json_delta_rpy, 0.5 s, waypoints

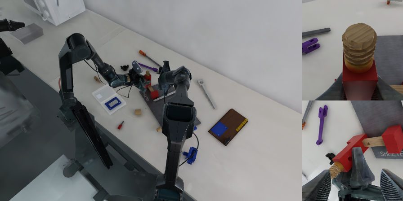R 379 64 148, 16 66 -74, -64 -50 -58, 59. L 388 155 66, 82 -28 -50, -32 -95 0, 24. Camera -153 -356 907, 44 39 -81, 67 -75 0

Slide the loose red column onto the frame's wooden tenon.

{"right": {"position": {"x": 0.0, "y": -0.1, "z": 0.2}, "rotation": {"roll": 0.0, "pitch": 0.1, "yaw": 0.0}, "grip": 0.60}, "left": {"position": {"x": -4.2, "y": -11.8, "z": -0.2}, "rotation": {"roll": -0.6, "pitch": 0.1, "yaw": -1.8}, "grip": 0.00}}
